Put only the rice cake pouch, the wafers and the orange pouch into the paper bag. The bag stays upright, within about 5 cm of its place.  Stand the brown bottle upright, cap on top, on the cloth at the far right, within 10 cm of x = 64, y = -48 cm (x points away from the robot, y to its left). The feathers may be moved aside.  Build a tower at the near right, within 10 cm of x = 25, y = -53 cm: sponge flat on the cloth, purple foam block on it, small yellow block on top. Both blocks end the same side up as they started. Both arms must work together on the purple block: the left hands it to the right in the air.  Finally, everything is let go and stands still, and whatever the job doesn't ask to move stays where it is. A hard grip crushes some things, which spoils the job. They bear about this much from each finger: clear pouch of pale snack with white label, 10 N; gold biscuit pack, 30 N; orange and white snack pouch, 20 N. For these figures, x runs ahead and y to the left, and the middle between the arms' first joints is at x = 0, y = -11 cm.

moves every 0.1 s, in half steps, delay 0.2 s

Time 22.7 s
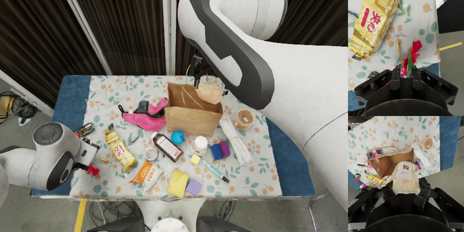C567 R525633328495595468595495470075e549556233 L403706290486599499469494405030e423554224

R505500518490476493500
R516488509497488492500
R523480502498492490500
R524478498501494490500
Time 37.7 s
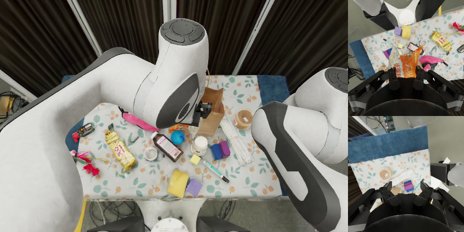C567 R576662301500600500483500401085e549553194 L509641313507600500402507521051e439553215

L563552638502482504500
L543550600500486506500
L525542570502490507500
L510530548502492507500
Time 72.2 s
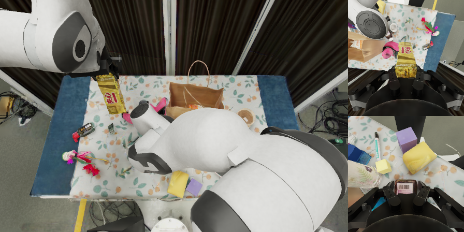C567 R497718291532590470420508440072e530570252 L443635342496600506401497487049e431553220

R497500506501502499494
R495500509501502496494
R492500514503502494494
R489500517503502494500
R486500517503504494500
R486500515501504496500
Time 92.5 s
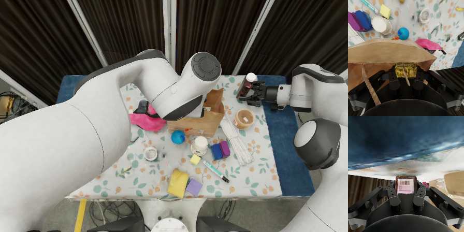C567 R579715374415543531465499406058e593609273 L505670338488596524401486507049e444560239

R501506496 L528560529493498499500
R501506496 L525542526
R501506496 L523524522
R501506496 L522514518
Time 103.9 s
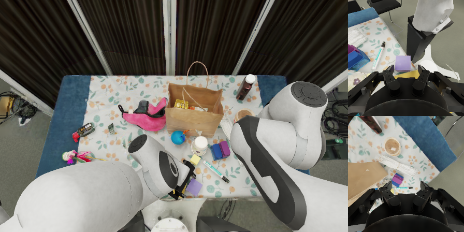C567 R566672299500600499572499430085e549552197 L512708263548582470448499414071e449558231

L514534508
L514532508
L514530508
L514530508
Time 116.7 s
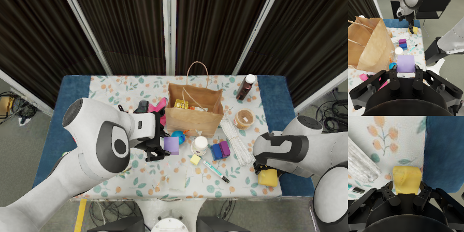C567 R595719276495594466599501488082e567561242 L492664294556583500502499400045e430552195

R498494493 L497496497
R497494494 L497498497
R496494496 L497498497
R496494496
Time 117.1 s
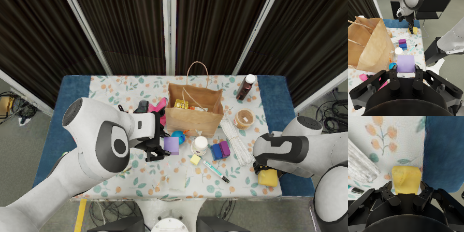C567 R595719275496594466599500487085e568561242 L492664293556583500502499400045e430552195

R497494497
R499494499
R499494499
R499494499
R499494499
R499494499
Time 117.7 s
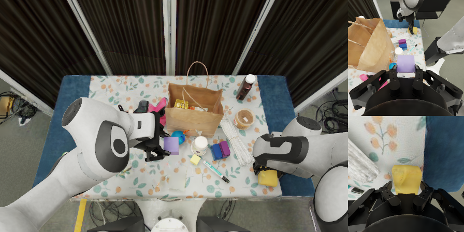C567 R595719275495594465599500487085e568561242 L492664294556583500502499400045e430552195

R499494499
R499494499 L497502497
R499496499
hold
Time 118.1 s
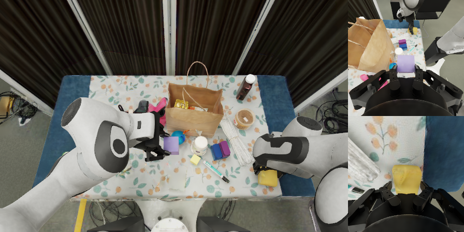C567 R595719275495594466599500487085e568561241 L492663293557583500502499400045e430552195

hold
hold
hold
R503474511
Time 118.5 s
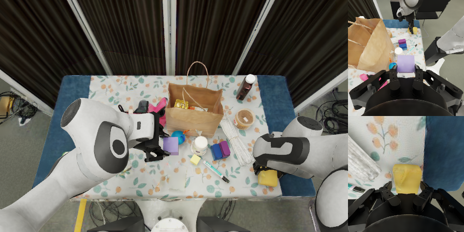C567 R595718275495594466599500487085e567560240 L492663293556583500502499400045e430552195

R505446521
R491422533500508500500
R479406543501516499500
R448404547501532499500
R418408547500544500500
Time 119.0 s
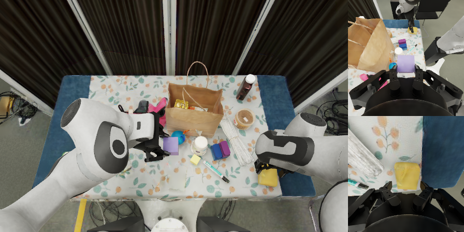C567 R595712276495593464599500485085e566558236 L492663293556583500502499400045e430552195

R386414544499558504500
R366418542497568506500
R356422538495574509493
R351422536495576512493
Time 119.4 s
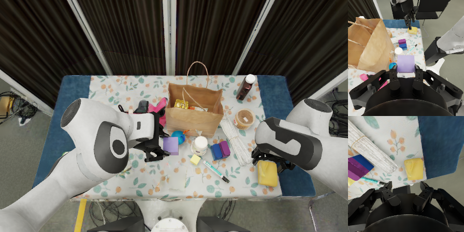C567 R584698280489593465593497464085e561554224 L492663293556583500502499400045e430552195

R350420532492576514494
R350420529492574517500
R350416527491572522500
R350416527492572523500
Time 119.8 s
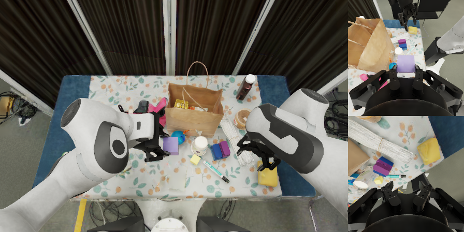C567 R564686284474591468573496431078e557552215 L492663293556583500502499400045e430552195

R350412527494570527500
R351412525494568530500
R352408527494564533500
R357404528496562534500
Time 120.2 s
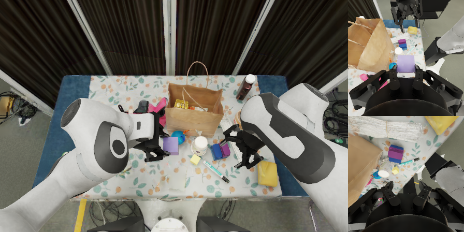C567 R543674287455586475544497410078e555552205 L492663293556583500502499400045e430552195

R358400532500558535500
R361398535501556537500
R401426528502540527500
R443456520503524517500
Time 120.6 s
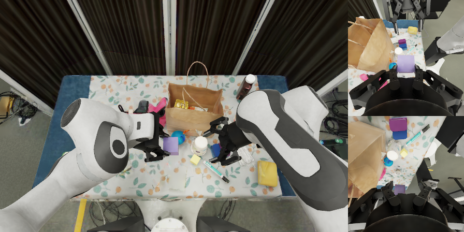C567 R522660291438577488515497401078e554552194 L492663293556583500502499400045e430552195

R474482517505514510500
R485494519506510508500
R485498519504510507500
R485496519504508507500
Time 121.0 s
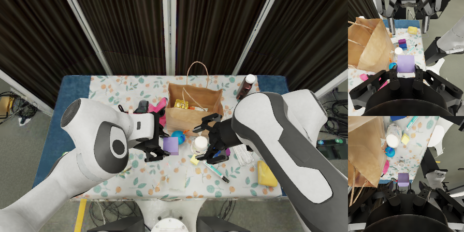C567 R514653291432573494505497400078e554554187 L492663293556583500502499400045e430552195

R486496515504506507500
R490496510503502506500
R495498506
R497500503
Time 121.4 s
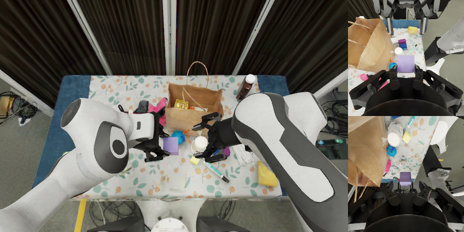C567 R513653293430572498501498400078e554554187 L492663293556583500502499400045e430552195

hold
hold
hold
hold
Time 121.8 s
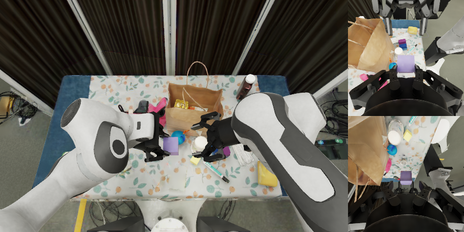C567 R512653293430571499501499400078e554554187 L492663293556583500502499400045e430552195

R483524501
R467546500
R452564499
R445574498
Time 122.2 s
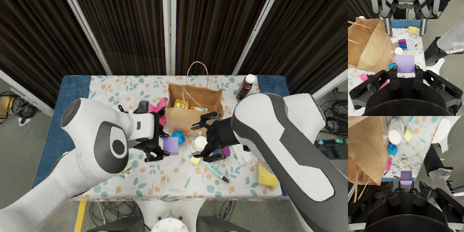C567 R511653294429571500501500400078e554554188 L492663293556583500502499400045e430552195

R446570499
R449562502
R458550504
R463542507
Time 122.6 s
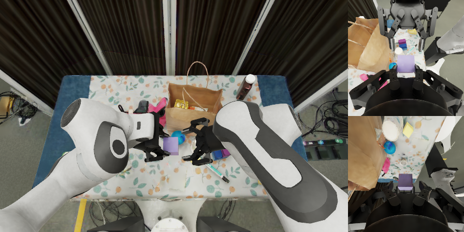C567 R504663292429570500501500400078e554553193 L492663293556583500502499400045e430552195

R475526507
R485514508
R492506509
R493500510
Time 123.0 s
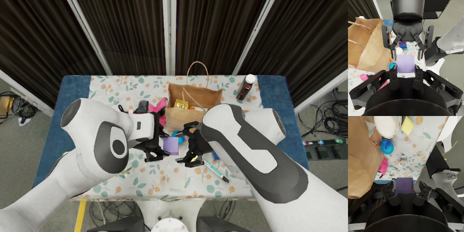C567 R499668292429571499501499400078e553552199 L492663293556583500502499400045e430552195

R493500510
R493500510
R495500509500498500460
R497502509500500500460
R500502506500500500460
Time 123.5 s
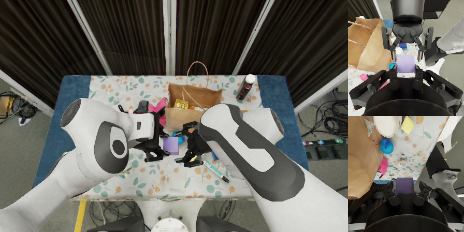C567 R499669292429571499501500400077e553552200 L492663293556583500502499400045e430552195

R502502504500500500465
R503500500500500500480
R503500500500500500481
R504500498500500500481
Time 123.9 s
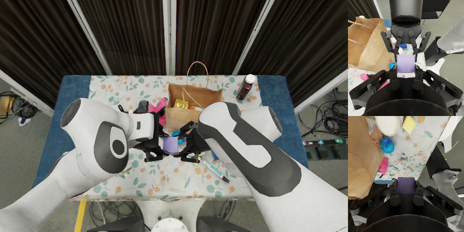C567 R498669293429571499502500400045e553552201 L492663293556583501502499400045e430552195

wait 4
L503500500500500500525
L503500500500500500525
L503500500500500500525
L500500500500500500518
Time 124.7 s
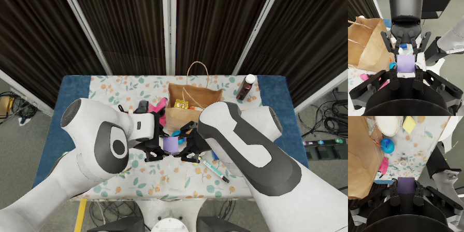C567 R498669293429571499502500400045e553552201 L492663293556583501502499400048e430552194

R496500496 L477474501499500501506
R494500495 L453448500
R494500495 L419432501499500504500
R494500495 L393424504500500506500
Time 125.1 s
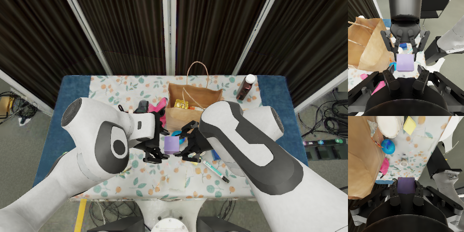C567 R499669294429571499501500400045e553552201 L491663293555583500501499400070e430553193

R531504496499502499490 L366434503500498511500
R566506499 L350448503502498515500
R609516500500504500490 L342460503499498518500
R639522501499504501490 L337468504498500520500
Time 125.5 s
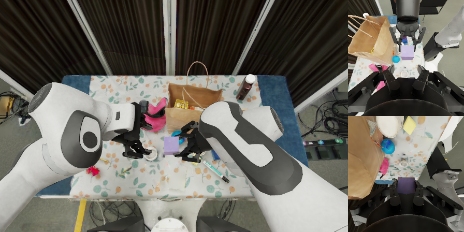C567 R500669294430571499501500400045e553552201 L475653295550587500501500400070e429554186

R657534493499506501490 L338470507498500520500
R662544487497506503490 L338472510498502520500
R661552477 L388480505499504513500
R660558469497504503490 L441488502500506506500
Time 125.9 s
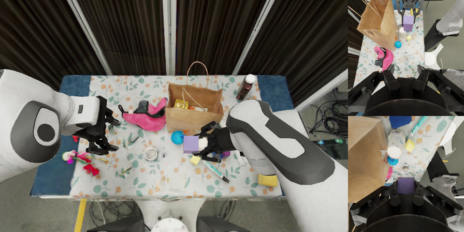C567 R519672295429571503497501400045e555552203 L450648297538592501504500400070e430555181

R659560462 L483498498500508500500
R657560458496504502490 L500502494499508499500
R656556456496504502490 L503504494499508499500
R657554458496504502490 L501504496500508497500
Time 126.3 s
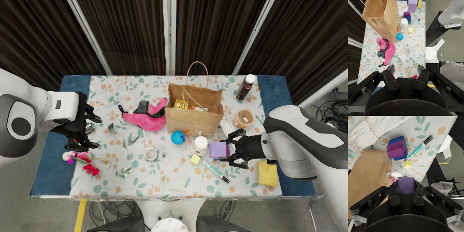C567 R543681291429570506493501400045e559552209 L439646298534594502505500400070e431555181

R660550457496504502490 L501502499500506497500
R663552457
R664550459494502500490
R664552462494500500490
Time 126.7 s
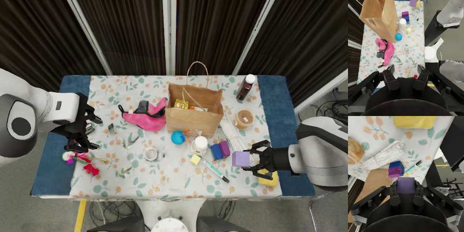C567 R565689284430570510488502401045e564553217 L439646297534594501502500400070e431555181

R647556468494498500490
R631560471493494502490
R595560477493492502490
R569558482493492502490 L503502503
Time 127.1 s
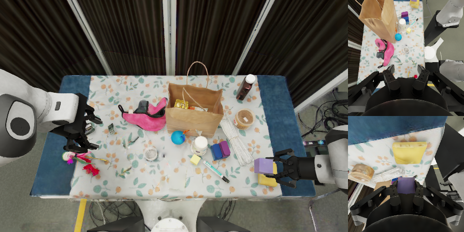C567 R588697279431571513484503401045e572557229 L439646297534594501502500400070e431555181

R541550489493494502490 L504502501
R524540495496496502490 L504502501
R514526502 L504502501
R509516508 L504500501
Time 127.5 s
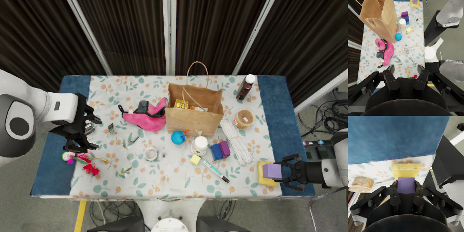C567 R597706276431571509487500401045e578563240 L439646297534594501502500400070e431555182

R510508512
R510502512
R510498512
R510498512
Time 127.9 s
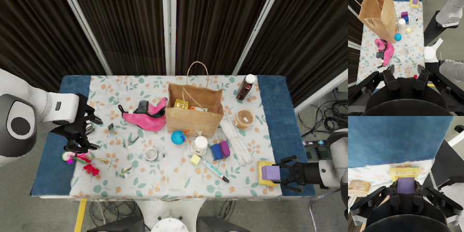C567 R597709275430571507489498401045e579565243 L439647297535594500502500400070e431555182

R510498512501504501533
R510498512501504501533
R509498508501502501533
R506498505501502501523
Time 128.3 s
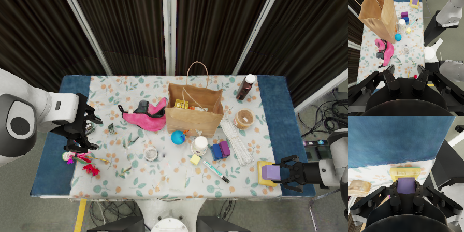C567 R598709276430571507488499401050e579566243 L439646297535594500502500400070e431555182

R501498501500500503510
hold
hold
hold
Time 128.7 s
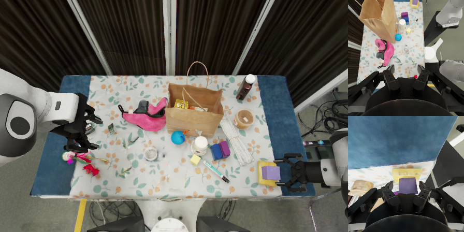C567 R599709277430571508487499401078e580566244 L439646297535594500502500400070e431555182

hold
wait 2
R523474496
R545450493
R549424491498496496500
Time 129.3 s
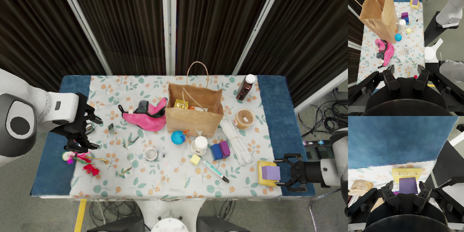C567 R599709277429570508488499401078e580566244 L439646297535594500502500400070e431555182

R546404486497492492500
R500392492497484483500
R455388502496478477500
R394400508498470470500
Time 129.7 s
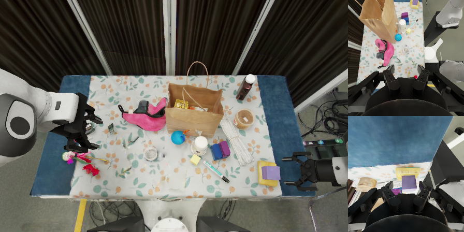C567 R606702277430571507490501400078e580564240 L439646297535594500502500400070e431555182

R347418508499464466500
R320444505502462463478
R313462498504462463478
R320474491506460464480
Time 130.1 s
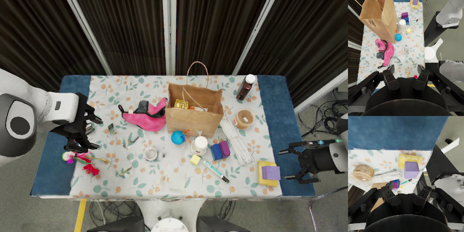C567 R595689282437578496506500400077e570557227 L439646297535594500502500400070e431555182

R330480486509460464495
R340488487513458463500
R348492490516456463500
R355498491520454461500
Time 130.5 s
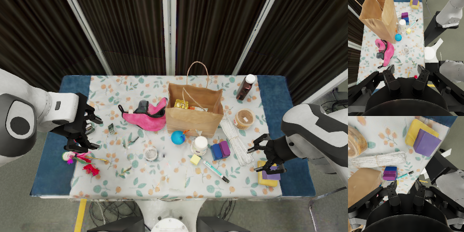C567 R567685284451586485528499404056e560552212 L439646297535594500502500400070e431555182

R363502495521452460500
R373512499528448458500
R380520503531446458500
R396534507535446459500
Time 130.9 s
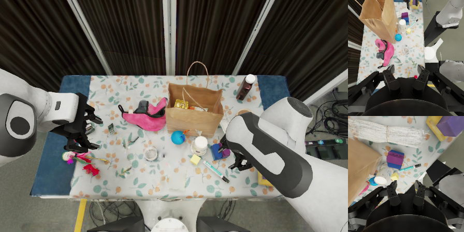C567 R542685286470593481552499414056e555552206 L439646297535594500502500400070e431555182

R410546509538448462500
R430566511537452466500
R442584512534458472500
R463570507523472484500
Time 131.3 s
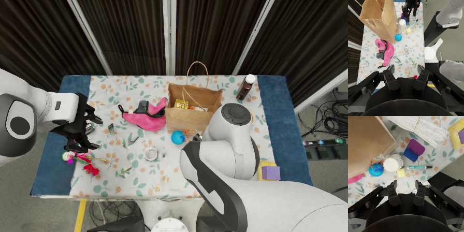C567 R524689288493599492574500433056e551552206 L439646297535594500502500400070e431555182

R482548502512486492500
R497522503508494497500
R504504507508498497500
R505496510508500497500
